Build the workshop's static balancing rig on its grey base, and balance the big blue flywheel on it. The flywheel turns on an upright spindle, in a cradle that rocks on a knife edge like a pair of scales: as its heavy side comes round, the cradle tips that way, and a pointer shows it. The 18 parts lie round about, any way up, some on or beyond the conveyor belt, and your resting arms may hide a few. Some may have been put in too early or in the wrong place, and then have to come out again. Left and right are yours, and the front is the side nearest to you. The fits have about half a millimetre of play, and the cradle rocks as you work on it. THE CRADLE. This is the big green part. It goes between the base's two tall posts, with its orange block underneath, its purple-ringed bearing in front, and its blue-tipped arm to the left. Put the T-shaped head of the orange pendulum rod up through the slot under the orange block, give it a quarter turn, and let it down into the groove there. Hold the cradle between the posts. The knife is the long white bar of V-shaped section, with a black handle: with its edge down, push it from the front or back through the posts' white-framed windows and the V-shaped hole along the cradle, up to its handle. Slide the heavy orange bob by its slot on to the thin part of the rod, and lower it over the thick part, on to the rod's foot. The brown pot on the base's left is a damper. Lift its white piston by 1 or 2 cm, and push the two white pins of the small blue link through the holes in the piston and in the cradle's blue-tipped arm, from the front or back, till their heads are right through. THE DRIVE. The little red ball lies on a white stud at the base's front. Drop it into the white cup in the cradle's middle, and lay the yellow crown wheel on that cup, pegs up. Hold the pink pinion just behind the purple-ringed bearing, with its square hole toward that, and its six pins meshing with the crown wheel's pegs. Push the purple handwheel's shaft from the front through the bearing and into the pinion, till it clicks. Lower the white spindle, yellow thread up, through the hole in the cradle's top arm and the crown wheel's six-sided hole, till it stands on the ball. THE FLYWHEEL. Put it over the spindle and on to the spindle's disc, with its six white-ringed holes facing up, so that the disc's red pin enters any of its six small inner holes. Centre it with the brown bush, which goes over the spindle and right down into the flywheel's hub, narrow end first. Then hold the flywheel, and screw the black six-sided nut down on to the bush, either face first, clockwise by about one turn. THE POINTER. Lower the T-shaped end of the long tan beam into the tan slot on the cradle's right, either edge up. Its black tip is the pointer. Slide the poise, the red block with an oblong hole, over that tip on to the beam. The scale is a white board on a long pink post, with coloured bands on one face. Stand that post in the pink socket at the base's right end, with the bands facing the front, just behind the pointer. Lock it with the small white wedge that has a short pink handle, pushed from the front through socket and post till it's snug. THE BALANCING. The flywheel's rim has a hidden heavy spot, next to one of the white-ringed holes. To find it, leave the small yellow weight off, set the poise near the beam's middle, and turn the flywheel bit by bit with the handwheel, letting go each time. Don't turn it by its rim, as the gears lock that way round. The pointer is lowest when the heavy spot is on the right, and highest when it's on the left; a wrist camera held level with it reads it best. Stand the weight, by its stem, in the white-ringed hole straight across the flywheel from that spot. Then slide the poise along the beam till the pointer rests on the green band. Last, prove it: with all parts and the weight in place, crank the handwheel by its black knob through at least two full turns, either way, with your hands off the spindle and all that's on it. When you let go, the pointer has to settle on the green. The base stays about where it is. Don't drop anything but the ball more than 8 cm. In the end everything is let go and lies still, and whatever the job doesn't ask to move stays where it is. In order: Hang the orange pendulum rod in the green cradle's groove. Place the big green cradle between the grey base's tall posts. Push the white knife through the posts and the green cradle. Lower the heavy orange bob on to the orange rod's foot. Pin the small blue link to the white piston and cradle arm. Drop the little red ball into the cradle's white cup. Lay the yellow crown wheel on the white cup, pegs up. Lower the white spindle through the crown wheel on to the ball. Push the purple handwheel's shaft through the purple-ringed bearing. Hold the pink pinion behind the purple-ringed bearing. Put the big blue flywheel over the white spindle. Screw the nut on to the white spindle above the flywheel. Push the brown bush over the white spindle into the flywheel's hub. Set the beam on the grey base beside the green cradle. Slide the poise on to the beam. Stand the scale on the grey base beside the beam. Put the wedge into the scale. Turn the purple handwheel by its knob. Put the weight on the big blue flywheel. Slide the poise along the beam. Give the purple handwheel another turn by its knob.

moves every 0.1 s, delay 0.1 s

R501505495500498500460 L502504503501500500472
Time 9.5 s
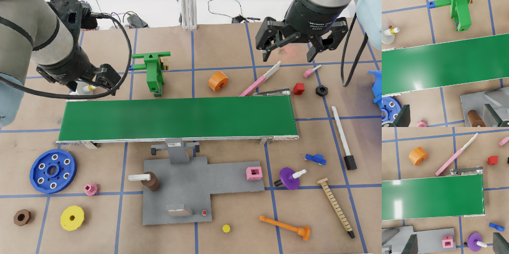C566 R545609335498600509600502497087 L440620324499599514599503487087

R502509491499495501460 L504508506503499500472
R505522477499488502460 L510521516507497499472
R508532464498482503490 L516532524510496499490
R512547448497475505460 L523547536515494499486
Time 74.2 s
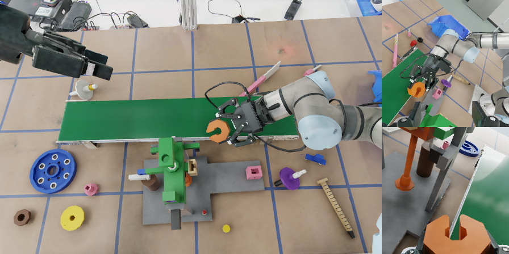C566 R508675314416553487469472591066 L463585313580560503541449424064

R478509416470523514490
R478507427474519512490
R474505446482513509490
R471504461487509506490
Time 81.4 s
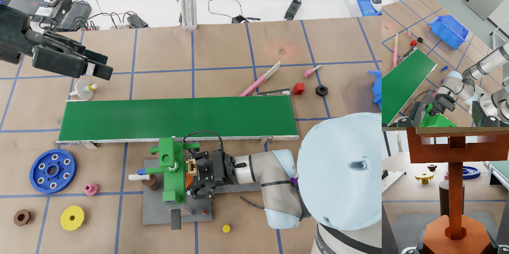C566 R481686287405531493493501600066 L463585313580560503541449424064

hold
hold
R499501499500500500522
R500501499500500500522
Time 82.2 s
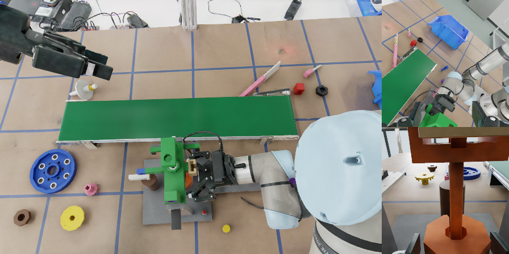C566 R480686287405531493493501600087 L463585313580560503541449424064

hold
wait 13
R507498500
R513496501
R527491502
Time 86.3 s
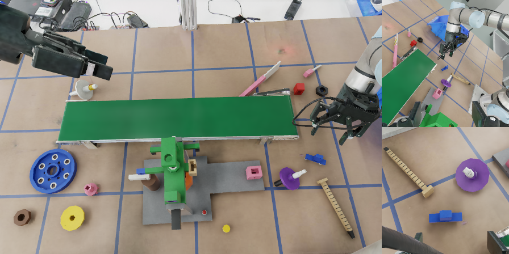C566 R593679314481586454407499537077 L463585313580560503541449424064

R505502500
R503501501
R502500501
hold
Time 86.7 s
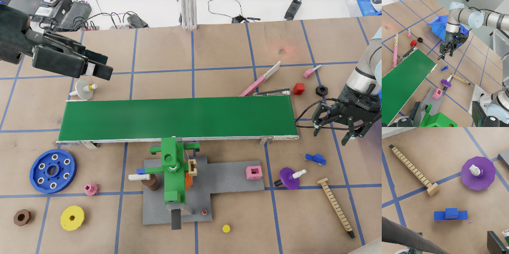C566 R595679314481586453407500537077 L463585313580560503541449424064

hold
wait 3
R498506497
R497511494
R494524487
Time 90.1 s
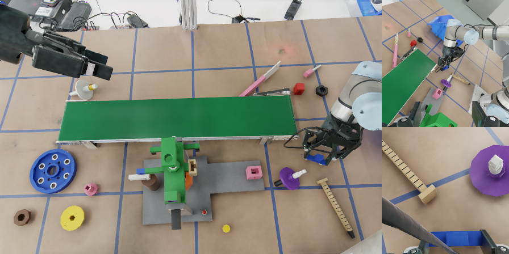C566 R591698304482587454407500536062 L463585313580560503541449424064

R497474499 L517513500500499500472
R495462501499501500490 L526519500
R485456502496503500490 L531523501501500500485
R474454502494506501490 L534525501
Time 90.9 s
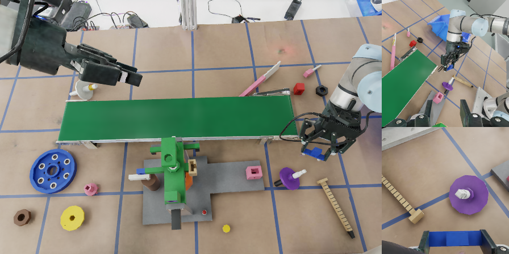C566 R577679305475581446411503546062 L474593314580560504541450424036

R414433504480519503490 L505504500
R411432503479519503490 L503502500
R410431503479519503490 L502501500
R409430503478519503490
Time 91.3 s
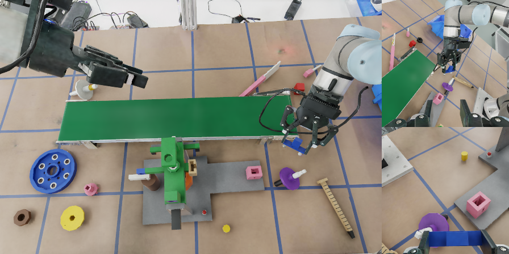C566 R559665305465571439418509557062 L475594314580560504541450424036

R409430504478519503490
R409430504478520503490
R409431504478520503490
R408431504478520503490
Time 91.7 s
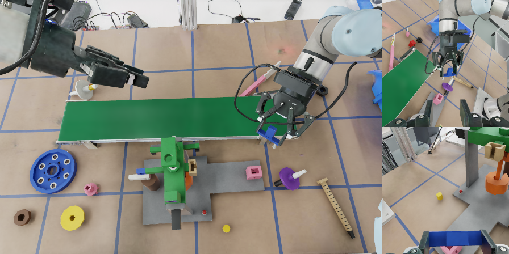C566 R537648306453559434428518567062 L475594314580560504541450424036

R408431504478520503490
R408431505478520503490
R409431505478520503490
R409430505478519503490
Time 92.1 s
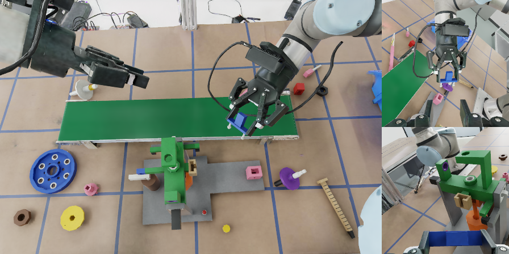C566 R515632307441545433439530574062 L475594314580560504541450424036

R411432505479519503490
R412433505479519502490
R422440504481517502490
R431447504483515502490
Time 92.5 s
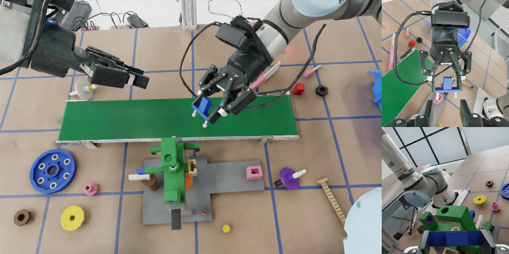C566 R492615308428531437452543576062 L475594314580560504541449424036

R447459503487511502490
R460469502491508501490
R474480501494505501490
R484488501496503500490
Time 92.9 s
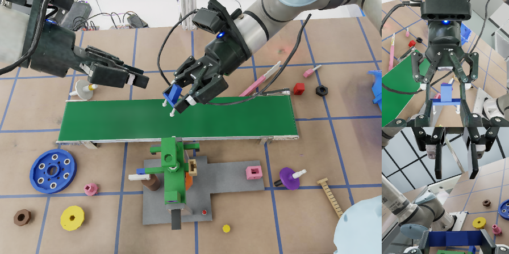C566 R482607309424525441457549576062 L475594314580560504541450424036

R491493500
R496496500
R498498500
hold
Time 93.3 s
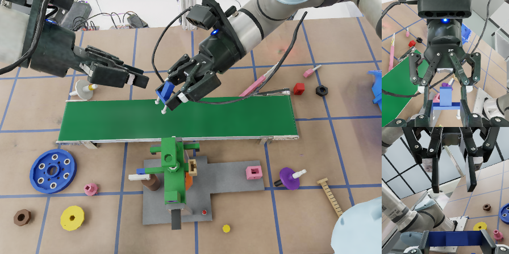C566 R480605309423524441458551576062 L475594314580560504541450424036

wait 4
L505504500
L510508500
L518514500499501501500
L525519499
L528522500
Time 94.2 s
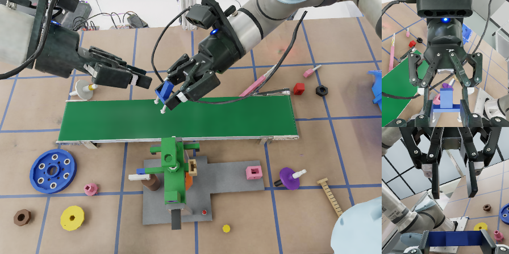C566 R480605309423524441458551575062 L478596314580560504541450424036

L529523500
L526521500498501501500
L523519500
L517514499
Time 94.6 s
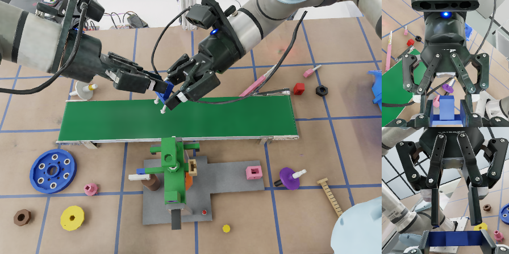C566 R480605309423524441458551575062 L484601315579561503541450424036

L511509499
L507506499499500500464
L504504499499500500464
L502503499500500500464
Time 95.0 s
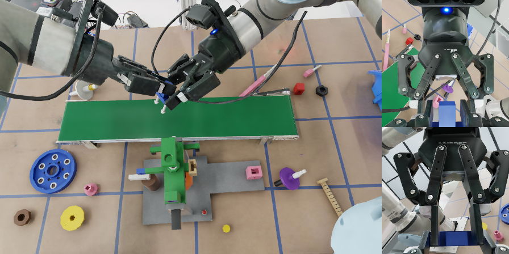C566 R480605309423524441458551575062 L486603314579561502541449424029

L501502499
L501501499500500500478
L501501499500500500480
L501501499500500500480
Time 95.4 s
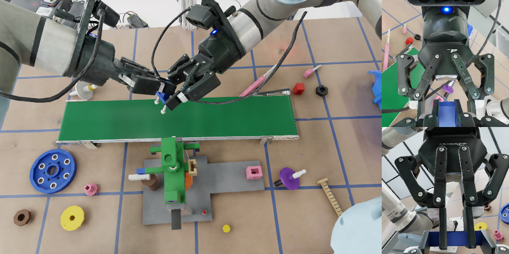C566 R480605309423524441458551575062 L487603314579561502541449424020

L500501499500500500480
hold
hold
hold
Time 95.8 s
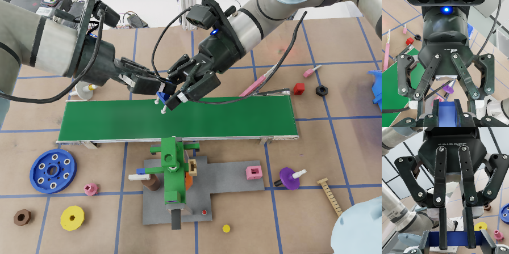C566 R480605309423524441458551575062 L487603314579561503541449424020

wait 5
R499499500501500500520
R499499500501500500520
R499499500501500500520
R499499500501500500520
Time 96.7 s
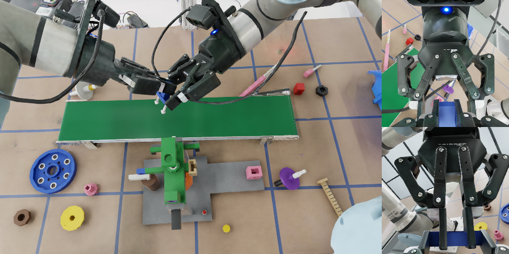C566 R480605309423524441458551575063 L487603314579561503541449424020

R500499500500500500518
hold
hold
hold
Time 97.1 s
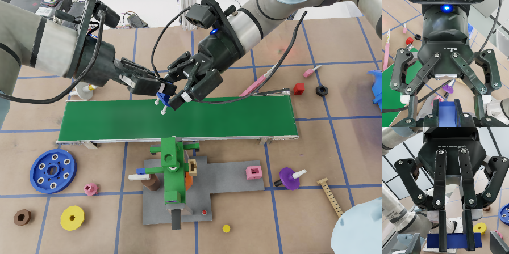C566 R480605309423524441458550576082 L487603314579561502541449424020

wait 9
R505499504 L497501501496498500490
R510497508 L494503501493496500490
R524493518 L485509501484490500490
R536489526 L477514501476485500490
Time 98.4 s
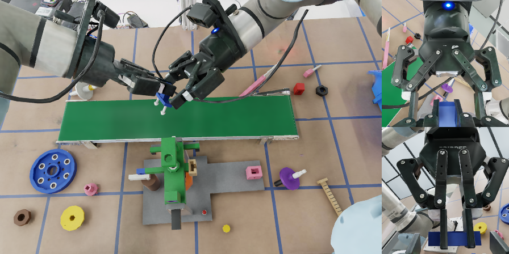C566 R482604311423524441458551575082 L485604314579561501544445429020

R549485529504499502460 L467521500466478500490
R558482529508497504460 L459527499458473500490
R569479520517493507460 L453534496453470500490
R578476511525489510490 L449538494449468500490
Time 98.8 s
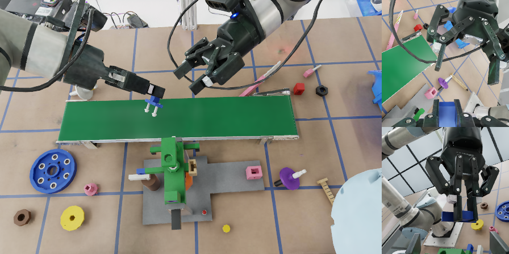C566 R495600318424526441455544578063 L476610314579561498555427460020

R583476498534484514460 L446544491448467500490
R586477488541480517473 L444547489447467501490
R575483477546475519486 L443552485447467501490
R564491470548472520486 L443555482447467501490
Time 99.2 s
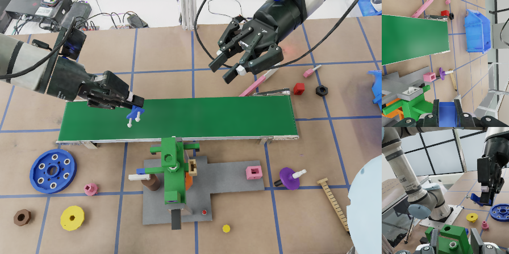C566 R515595316429535439439512578031 L463621312580559494560420510020

R545502465549470520495 L444557477447467500490
R529512462549468520500 L445558473447467500490
R514521461548466520500 L448557468447467499490
R503528460548465519500 L451557464446468498490
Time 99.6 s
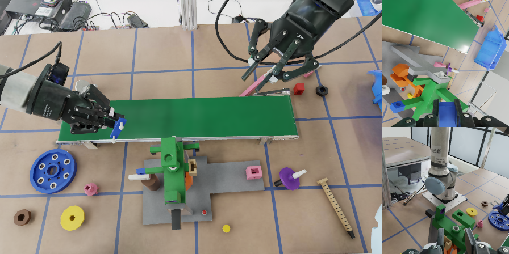C566 R523597309436547439424476561028 L451633307582557491552433553020

R493535459547463519500 L456555460446468497490
R487539458546462519500 L460553456445469496490
R482544458545461519500 L466550453445470495490
R479546457544460518500 L471547450445471494490
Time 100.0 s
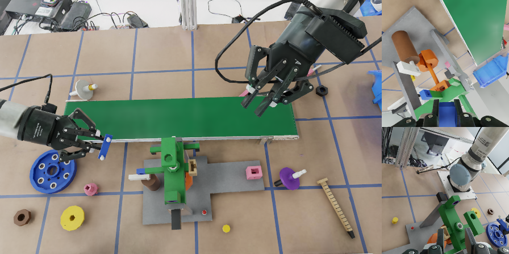C566 R522605299446561442418446521028 L440646297586550490531464588020

R477550457544459518500 L477543448444472493490
R476552457543458518500 L483539447444473491490
R476554458542457518500 L490534447444474490490
R476556458542456517500 L496530448444475488490
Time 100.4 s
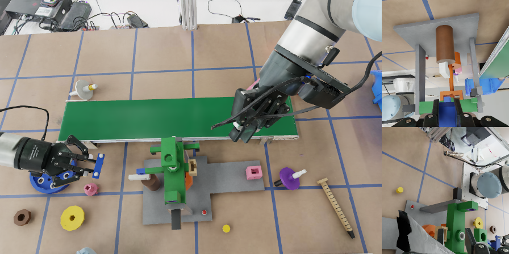C566 R516617289454573449429436472028 L435656285591540490508508599020

R482543468532467513500 L500521460457481490490
R488529478522477509500 L502513473471487493490
R493516487512487505500 L502507485483493496490
R497508493506493502500 L501503492492497498490
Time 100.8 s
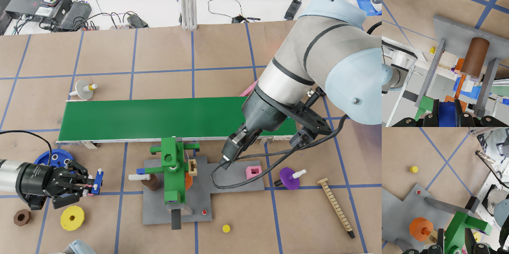C566 R512627282458580457447440440028 L434661276595529493495540592020

R498503496503497501500 L501502496496499499490
R499501497 L500501498
hold
hold
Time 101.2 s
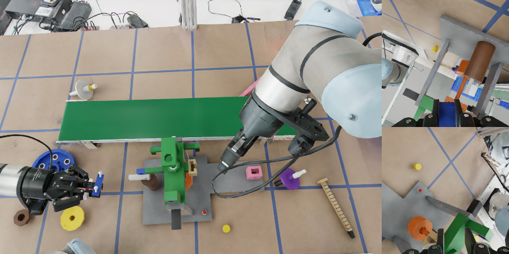C566 R512628281459581458450441437028 L434662275596528492494543590020

hold
R495515491509489503500 L505503490487495496490
R490531482518478507500 L509507479474490492490
R486548475527468510500 L518509473461486487490
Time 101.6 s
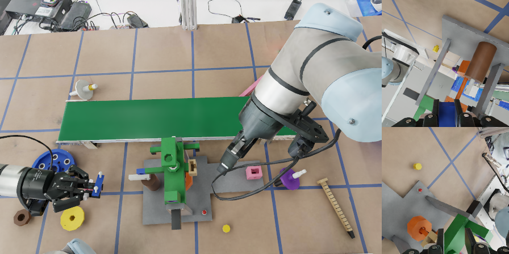C566 R511630280459582459453443432028 L435662274596526493493548587020

R483560470533461512500 L525509470452483484490
R484573469536457513500 L535510477450484483490
R485582470538455512500 L543511485450485483490
R489591475536456510500 L551513496457488485490
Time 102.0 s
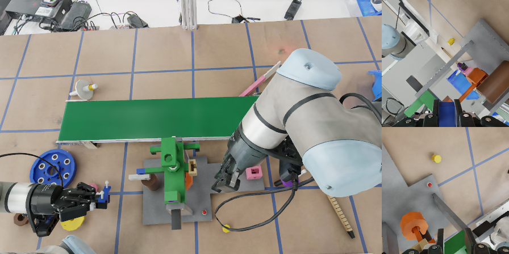C566 R508645273462588470485462409028 L442665267599511499492579561020

R493596480534458509500 L555514504463491487490
R498590485529465506500 L557512507473494491490
R501582488524471504500 L557510507482496494490
R503564490518479502500 L548506505489498497490
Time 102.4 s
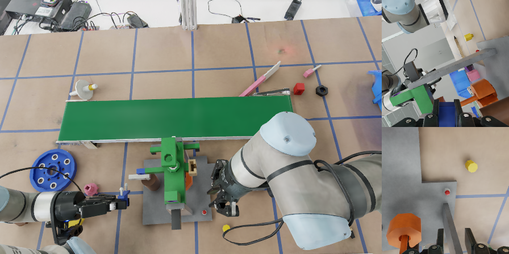C566 R506670268464592484521491403028 L456668268600501505498594534020

R504548492513485501500 L539504503495499499490
R503531494508490501500 L526502502
R502518497504494500500 L516501501
R501510498502497500500 L509501501
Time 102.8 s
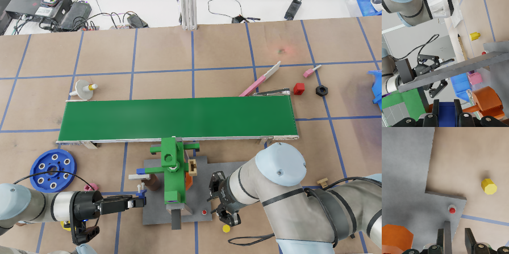C566 R507678266464593488531500405028 L464669269600500505498595531020

R501505499 L505501500
R500503500 L502501500
L501500500
hold
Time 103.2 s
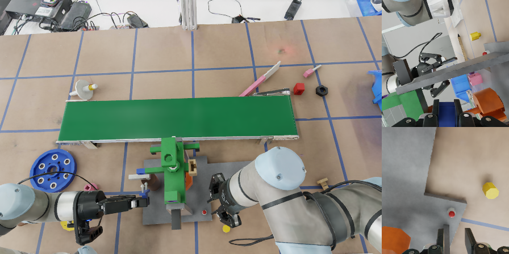C566 R507679266465593488532500405028 L465669269600500505498595531020

hold
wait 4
L499501503
L499502506
L499502508
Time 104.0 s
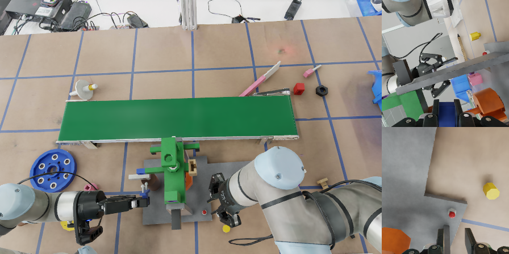C566 R507680266465593488532500405028 L464669269600500505498595531020

L499502509499501500490
L500501509
L500500509
L500500509
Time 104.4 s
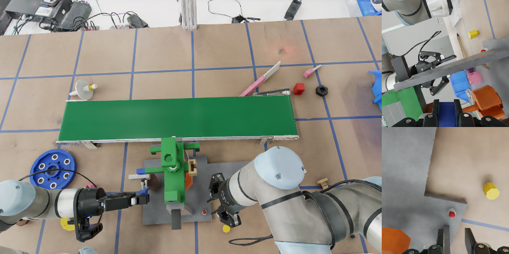C566 R507680266465593488532500405028 L464669271600500505498595531020

L500500509
L500500507
L500498505
L500496504
